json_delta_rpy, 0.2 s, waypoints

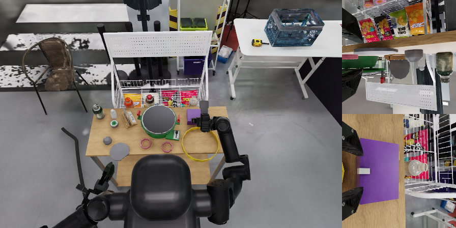R 571 -239 193, 61 -1 -79, -1 -100 1, 58. L 300 309 119, 95 -32 -3, 1 -6 100, 50. Camera -147 -31 1361, 54 -1 -84, -2 -100 1

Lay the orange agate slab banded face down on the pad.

{"right": {"position": {"x": 0.0, "y": -0.2, "z": -0.2}, "grip": 0.60}, "left": {"position": {"x": 17.3, "y": -4.2, "z": -9.0}, "rotation": {"roll": -2.4, "pitch": -0.6, "yaw": -0.1}, "grip": 0.54}}
